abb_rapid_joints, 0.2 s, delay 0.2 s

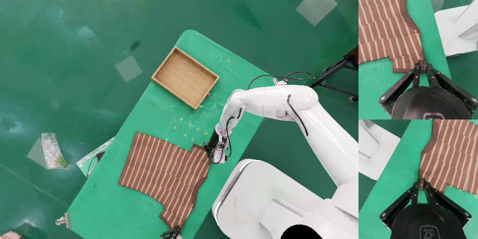R joints 84 -58 -76 56 -80 -65 -20, 284 -98 30, -17 48 -86, 88 47 9, 11. L joints -85 33 99 -49 45 60 44, 224 282 29, -9 -49 -87, -98 20 -1, 12. Camera 443 -52 1244, 6 -9 -99, -83 -55 0
T_ROB_R: MoveAbsJ [83.9,-58.2,-75.9,55.8,-80.5,-65.1,-19.6], vmax, fine, tool0;
T_ROB_R: g_MoveTo 11.5;
T_ROB_L: MoveAbsJ [-85.1,33.2,99.0,-48.8,44.8,60.4,43.8], vmax, fine, tool0;
T_ROB_L: g_MoveTo 11.5;

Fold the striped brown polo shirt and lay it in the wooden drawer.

T_ROB_R: MoveAbsJ [84.1,-58.4,-76.3,57.0,-80.8,-64.8,-18.5], vmax, fine, tool0;
T_ROB_R: g_MoveTo 0.0;
T_ROB_L: MoveAbsJ [-84.6,33.1,98.6,-47.7,44.3,61.2,44.8], vmax, fine, tool0;
T_ROB_L: g_MoveTo 0.0;
